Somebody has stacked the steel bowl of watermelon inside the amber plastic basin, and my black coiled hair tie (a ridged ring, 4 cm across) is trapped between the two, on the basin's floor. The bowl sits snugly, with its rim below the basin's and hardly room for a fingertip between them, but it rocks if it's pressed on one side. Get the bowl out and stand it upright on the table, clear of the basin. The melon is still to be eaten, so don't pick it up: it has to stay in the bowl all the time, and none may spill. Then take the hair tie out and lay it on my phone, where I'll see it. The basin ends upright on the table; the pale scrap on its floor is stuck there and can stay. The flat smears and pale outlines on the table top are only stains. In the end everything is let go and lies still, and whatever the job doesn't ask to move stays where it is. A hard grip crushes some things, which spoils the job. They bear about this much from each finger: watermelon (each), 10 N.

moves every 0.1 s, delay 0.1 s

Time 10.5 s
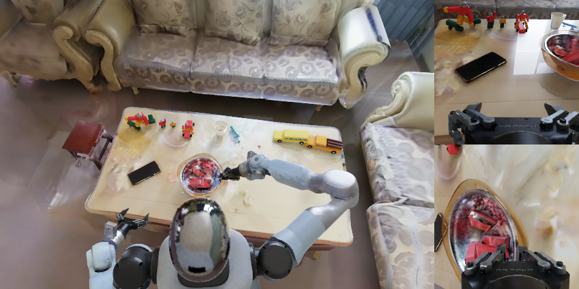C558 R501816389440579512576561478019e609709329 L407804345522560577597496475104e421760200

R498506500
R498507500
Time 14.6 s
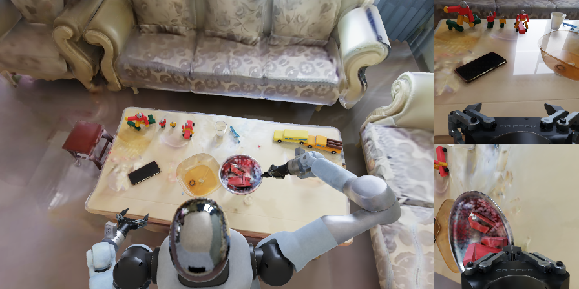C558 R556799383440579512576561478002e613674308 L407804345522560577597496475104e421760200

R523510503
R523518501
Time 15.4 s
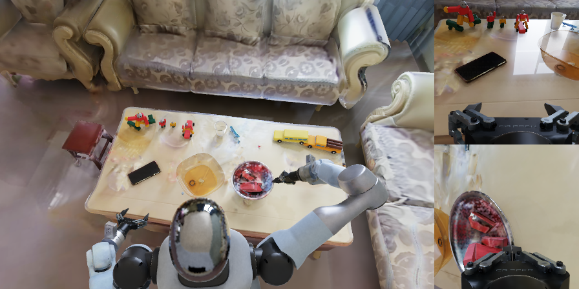C558 R571813382440579512576561478002e608676319 L407804345522560577597496475104e421760200

R503510503
R505512500
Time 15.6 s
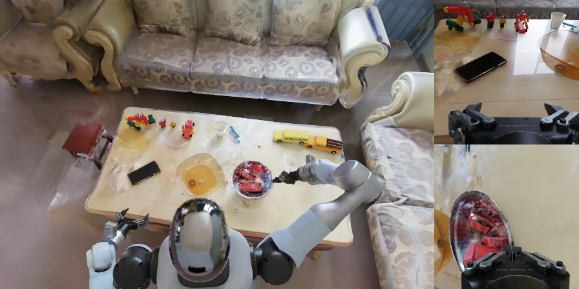C558 R571815382440579512576561478002e605676322 L407804345522560577597496475104e421760200

R503508503
R501505504e490503514
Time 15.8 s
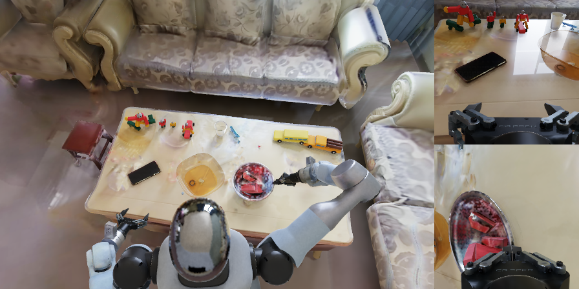C558 R572818382441580512577560478002e605678324 L407804345522560577597496475104e421760200

R500504504e487501515
R501505502
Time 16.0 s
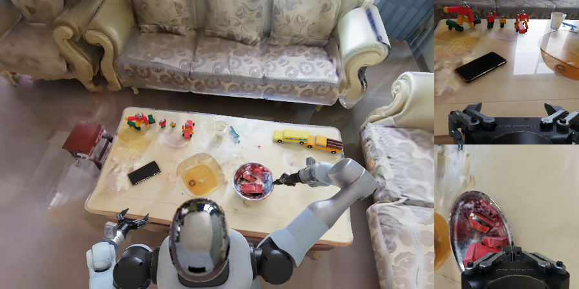C558 R572819382440579512576561478002e604679326 L407804345522560577597496475104e421760200

R503506501
R503505502
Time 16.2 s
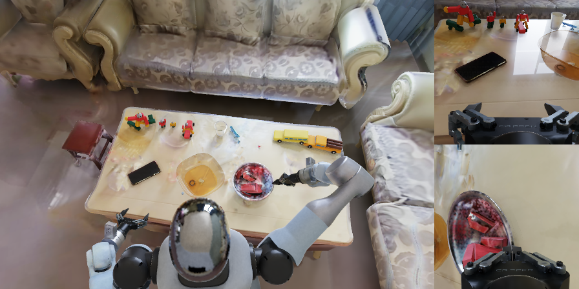C558 R573820382440579512576561478002e602679328 L407804345522560577597496475104e421760200

R502504502e494503508
R501502502500500500517e494502507
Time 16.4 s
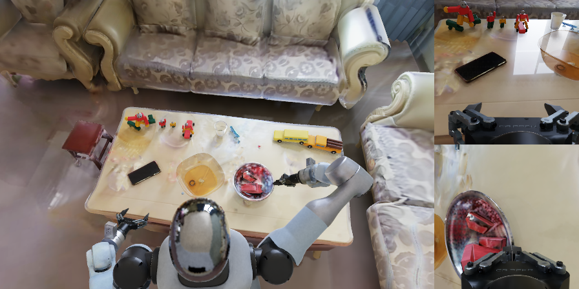C558 R573821382440579512576561478002e602680328 L407804345522560577597496475104e421760200

R501501501499500500517
R501501501500500500513
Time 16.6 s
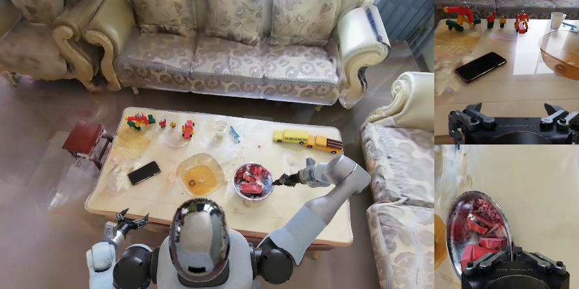C558 R573821382440579512576561478009e601680330 L407804345522560577597496475104e421760200

R500500502
R499499502
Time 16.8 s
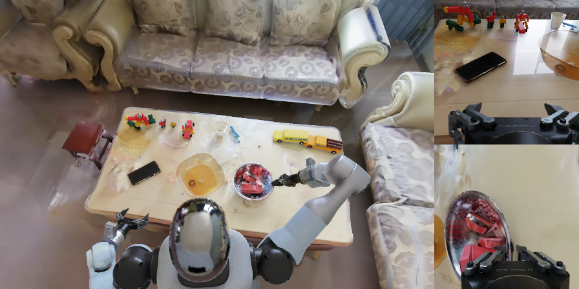C558 R573822382440579512576561478017e601680330 L407804345522560577597496475104e421760200

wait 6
R505493499 L511500510497503502493
R510487498 L523500519494505503493
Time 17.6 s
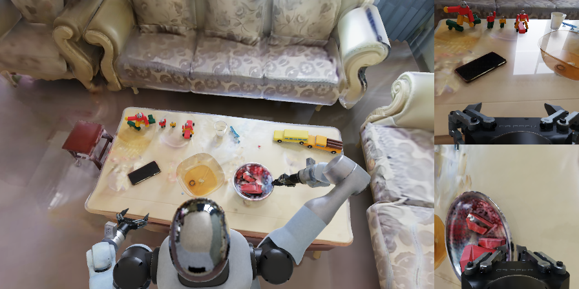C558 R573821383440579512576561478017e601680329 L407805345522562576597496475103e420761200

R513485496 L532495526495507504495e407473518
R508491497 L521495517497505502500e415461510
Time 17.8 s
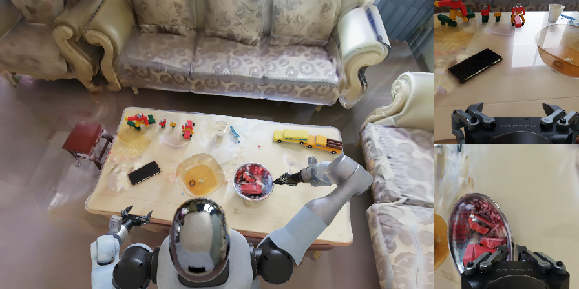C558 R576818382440579512576561478017e602678328 L411804350523565573596498473098e411761204

R508491497e492492504 L525504510493507503493e403448527
R510487495e490490504 L527504517493507504493
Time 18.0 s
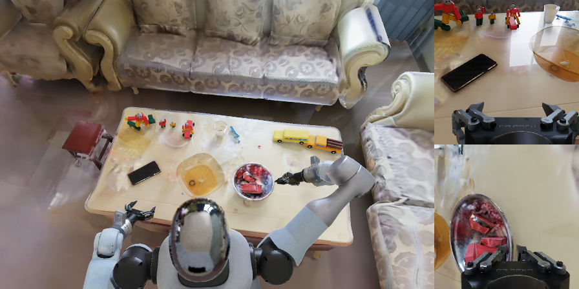C558 R577816382440579513576561478017e601676327 L416804353524567571595498470097e392753209

R514485496 L533502520493509505495
R509491497 L520501512495506503500e445467552
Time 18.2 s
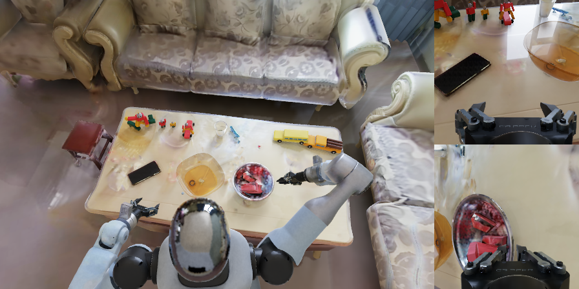C558 R579813381440579513576561478017e600674328 L421804357525571566594499466092e374744220

R508491497 L520499513496506504492e458474556
R511487496e490491504 L524501518494505504492
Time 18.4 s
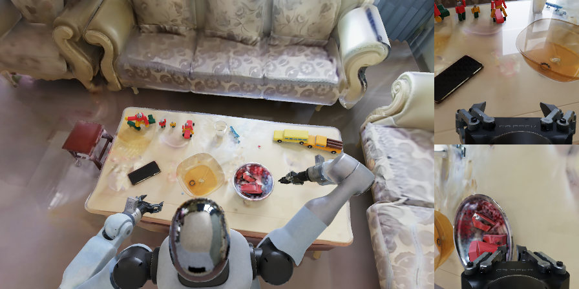C558 R580812381440579512576561478017e599673327 L425804359526573563593500462091e364739229

R514485497e487490506 L528498524494508505495
R510492498 L516498517497505503500e477473560
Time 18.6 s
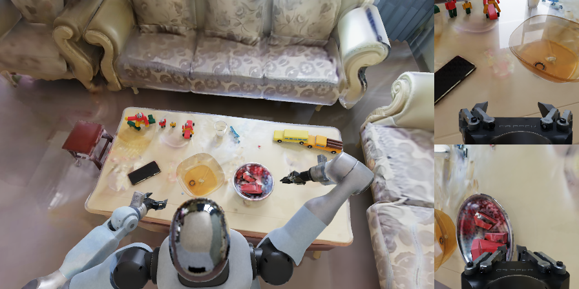C558 R582808380439579512575562478017e598671327 L432805362526578557591500459085e356734247

R505498499 L514497518497504504493e488486553
L522500519494505504493
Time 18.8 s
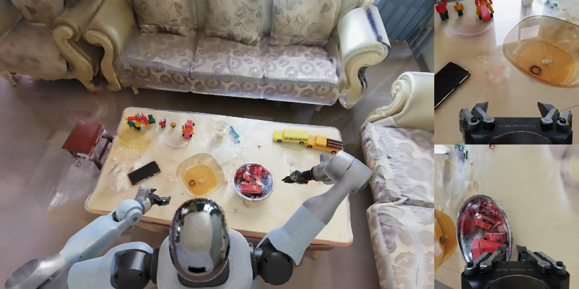C558 R584807380440579513576561478017e596670328 L435805365526579555590501456083e352730259

Re488500511 L529497528493508505495e495484586
Re486500513 L519497524495506506500e497479572
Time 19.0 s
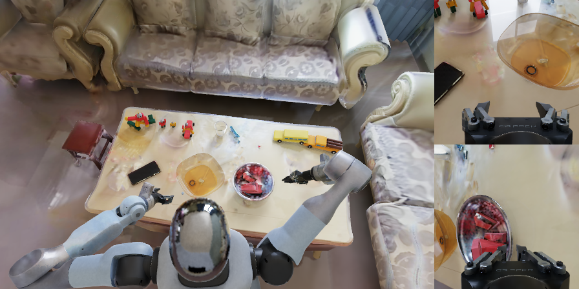C558 R584806380440579513576562478017e596670329 L439805367528581552589499454078e351730267

R502502497 L521496529494507508492e501470585
L525497533492509509492e508456599
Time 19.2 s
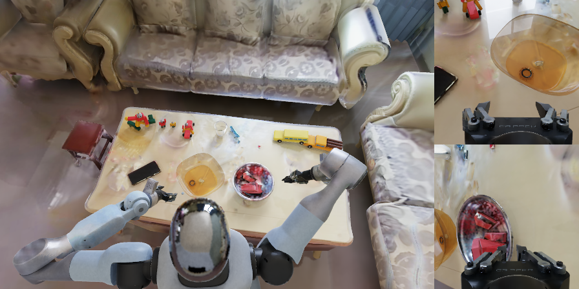C558 R584807380440579512576561478017e594670331 L443805369529582549587498452077e351729276

L528496538491510510495e517448607
Re489501510 L516496533493508511500e516447588
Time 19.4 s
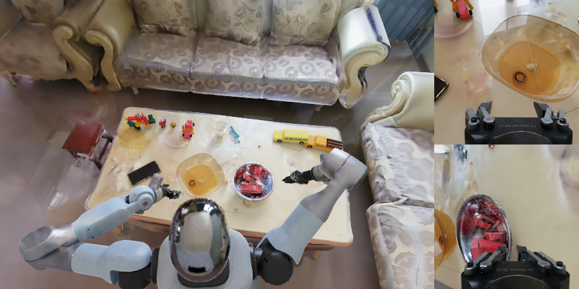C558 R584807380440579512576561478017e593670331 L450805372530584544586496448071e353727287

Re488501510 L513495537494508512493e524442586
L514495538494507511493e532440580
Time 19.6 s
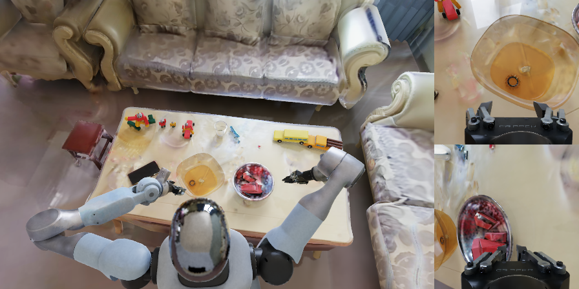C558 R584807380440579512576561478017e592670332 L455806375529588538583497444070e356720302

L518495538495506509495e538444569
L509496524498503505500
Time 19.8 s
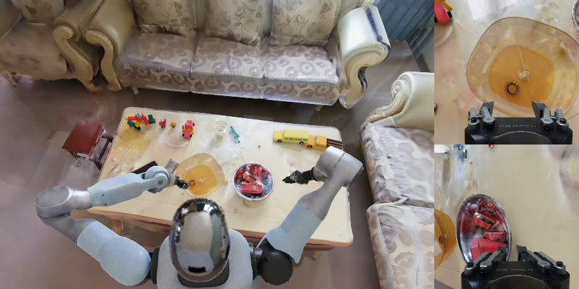C558 R584807380440579512576561478017e591670333 L460805381525591532580499439065e363710317

L508508519497504504494
L514520517494505504495e533481537
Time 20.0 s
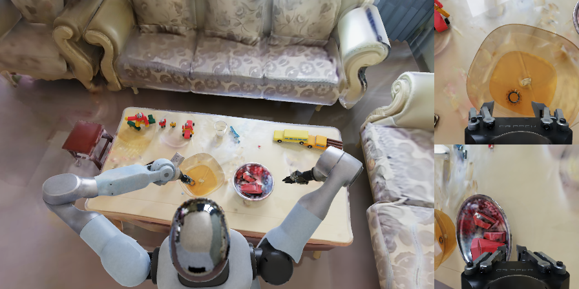C558 R584807380440579512576561478017e591670333 L462805386523593530578501437064e369703325

Re493501506 L516521519494505504500
Re493501506 L505511514497502503500
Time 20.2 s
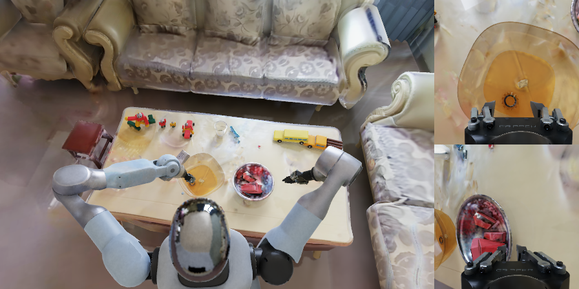C558 R584807380440579512576561478017e591670333 L466809388522595524575499434060e375700331

L499513508498501502500e517486513
L499518502e518486513
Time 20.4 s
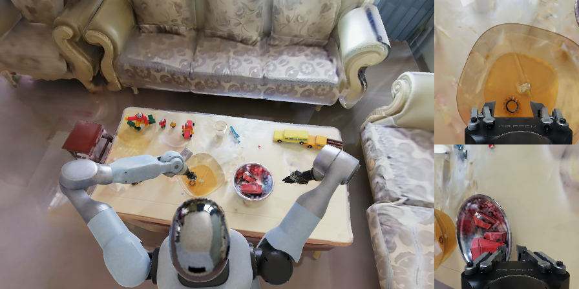C558 R584807380440579512576561478017e590670334 L467812390521595522574499433060e380698335

L497517503499501502500
L497515502499501502500
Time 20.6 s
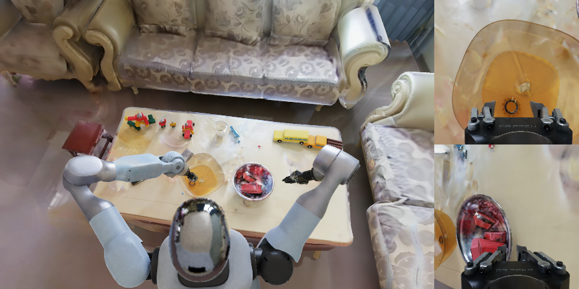C558 R584807380440579512576561478017e590670334 L468815391521596521574499432060e383696338

L500512502e515491510
L500510501499501501500e517485509
